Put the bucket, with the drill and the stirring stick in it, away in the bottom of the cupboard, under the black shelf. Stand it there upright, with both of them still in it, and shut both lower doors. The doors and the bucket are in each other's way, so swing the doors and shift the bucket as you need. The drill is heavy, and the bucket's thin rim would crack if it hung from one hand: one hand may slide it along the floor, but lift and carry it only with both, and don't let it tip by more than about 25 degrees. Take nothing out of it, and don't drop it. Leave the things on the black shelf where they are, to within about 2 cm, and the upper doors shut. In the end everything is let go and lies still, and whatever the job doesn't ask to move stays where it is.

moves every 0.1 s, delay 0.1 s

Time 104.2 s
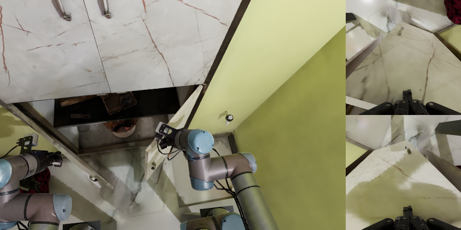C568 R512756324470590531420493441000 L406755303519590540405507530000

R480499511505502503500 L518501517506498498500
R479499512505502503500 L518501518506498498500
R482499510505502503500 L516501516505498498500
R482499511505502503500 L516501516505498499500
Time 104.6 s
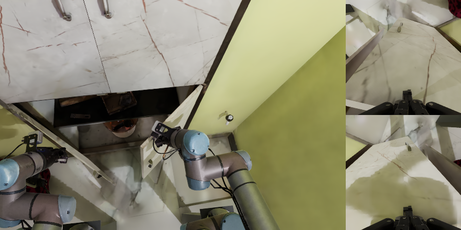C568 R508756327468588535419494442000 L410755308519587545404506529000

R482499512505502503500 L515501517505498499500
R482499513505503503500 L515501518505498499500
R481499513505503503500 L516501519505498499500
R481499514506503503500 L516501520505498499500
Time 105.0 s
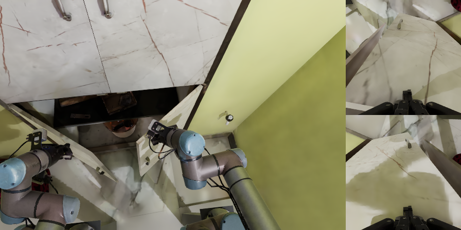C568 R504756329467586539418494444000 L414755312519585549404506527000

R481498514506503503500 L516501520506498499500
R482498513505502503500 L514501518505498499500
R483498513505502503500 L514501518505498499500
R483497514505502503500 L513501519505498499500
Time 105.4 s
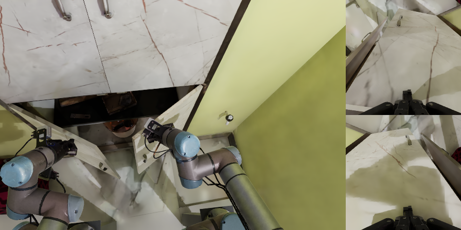C568 R499757332466583543416494445000 L417755317519583553404505526000

R483497515506502503500 L513501520506498498500
R482497516506502503500 L513501521506498498500
R482497517506503503500 L513501521506497498500
R482497517506503503500 L513501521506497499500
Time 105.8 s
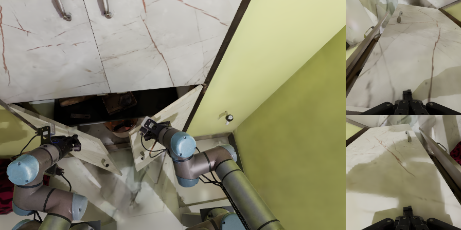C568 R496757336465581547416495447000 L420754322518580557403505524000

R483497516506503503500 L512501520506497499500
R484497516506502502500 L511501520506498499500
R484497516506502502500 L511501521506498499500
R484497517506502502500 L510501521506498499500
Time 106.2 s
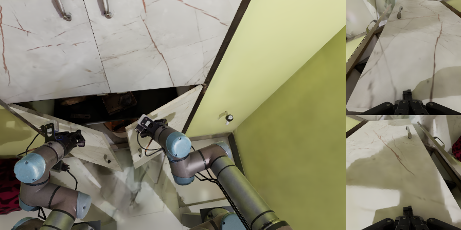C568 R492756339465578552414495449000 L423754327518577562403505522000

R484497517506503503500 L510501522506497499500
R484497518506503503500 L510501522506497499500
R484497518506503503500 L510501523507497499500
R485497517506502503500 L509501521506497499500
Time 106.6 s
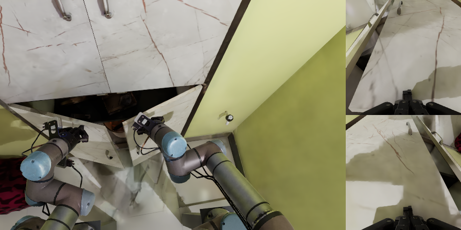C568 R489756343465575556413496450000 L425754332517573566402504520000

R485497517506502503500 L509501522506497499500
R486497518507502503500 L508501522506497499499
R486497519507503503500 L508501522507497500500
R486497519507503503500 L507501523507497500500
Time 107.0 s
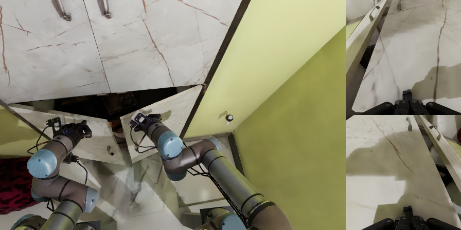C568 R486756347464572560413496452000 L427754337516570570402504518000

R486497520507503503500 L507500523507497500500
R486497520507503503500 L507500524507497499499
R487497518506503502500 L507500522506497499500
R487497518506503502500 L506500522507497499500
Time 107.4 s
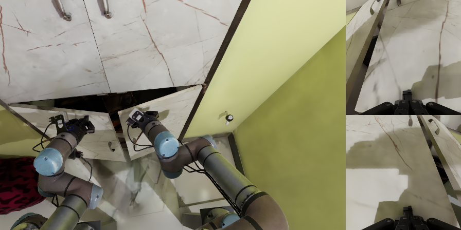C568 R482756352464567565411497454000 L428754343514565575401503516000

R488497518506503502500 L505499522507497499499
R489497518506502502500 L504499522507498500500
R490497517506502502500 L504499521506498500500
R491497516505502502500 L504499519506498500500
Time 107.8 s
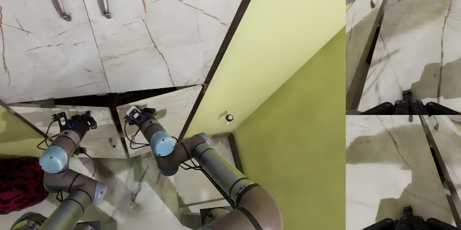C568 R480756356465564569410498456000 L429754349512561578401503513000

R491497515505502502500 L504499518505498500500
R492497513505502502500 L503499516505498500499
R492497512504502502500 L503500514504498500500
R493497511504501501500 L503500513504498500500
